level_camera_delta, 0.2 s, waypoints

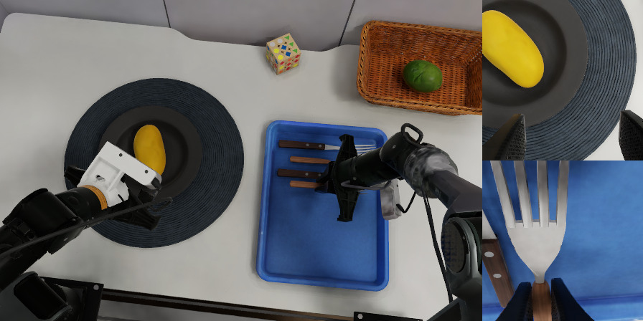R 163 904 252, -43 90 3, -9 0 -100, 10. L -177 762 209, 26 87 43, 85 0 -52, 58. Camera 956, 0 95 32, 100 0 0

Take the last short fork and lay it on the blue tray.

R500512500500500500490 L500500500500500500502
